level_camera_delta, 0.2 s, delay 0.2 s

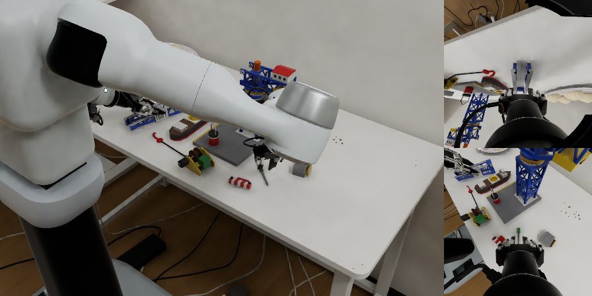R 114 890 1060, -10 92 39, 97 0 23, 26. L -202 884 1346, 67 57 48, -58 0 81, 49. Camera 919, 0 61 79, 100 0 0

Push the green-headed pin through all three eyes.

R496518507501499500496 L500500500500500500456
